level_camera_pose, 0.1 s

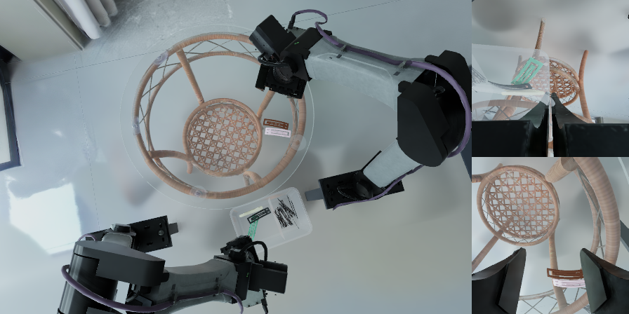R 108 733 319, 3 95 32, 97 6 -25, 64. L 15 816 -78, 13 99 5, -93 14 -33, 2. Camera 784, 0 98 18, 100 0 0
R527683330503595532597506475064 L504704230513599505407514467002

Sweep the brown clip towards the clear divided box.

R525686331499595532597509476065 L504704230513599505407514467000
